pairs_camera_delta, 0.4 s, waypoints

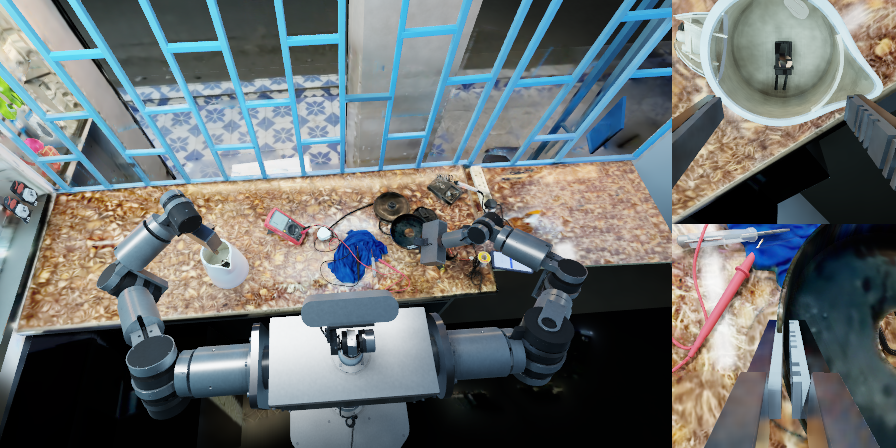R 273 88 1340, -53 20 82, 14 -94 32, 4. L -422 77 1216, 2 48 88, 84 46 -27, 59. Camera 1332, -2 -47 -88

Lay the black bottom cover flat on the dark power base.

R: position x=-57 y=-119 z=+71 rotation rx=+4.9 ry=+10.2 rz=+20.1 grip=-4 | L: position x=+0 y=+0 z=+0 rotation rx=-0.1 ry=+0.0 rz=+0.1 grip=-1
